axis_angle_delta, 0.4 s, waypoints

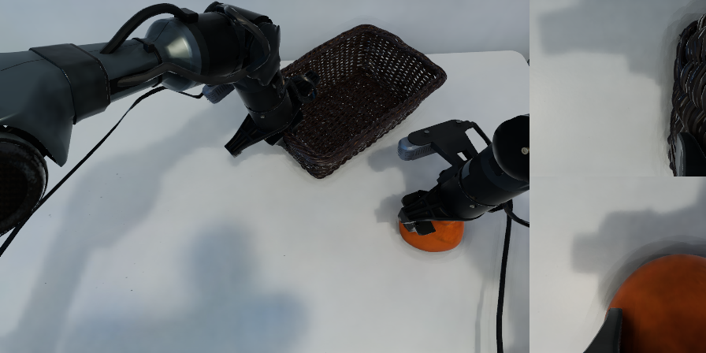R 262 -227 35, 12 4 -99, 29 -96 0, 77. L 388 -11 69, 16 -22 -96, 59 -76 28, 13. Camera 58 8 506, 51 2 -86, -1 -100 -3

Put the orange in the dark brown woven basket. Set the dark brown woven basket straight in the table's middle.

right position: -0.3 -0.1 2.5; rotation: -0.12 0.95 -0.29 1.1; gripper: 3.6
left position: 0.0 0.1 1.9; rotation: 0.02 1.00 -0.01 0.5; gripper: 0.0
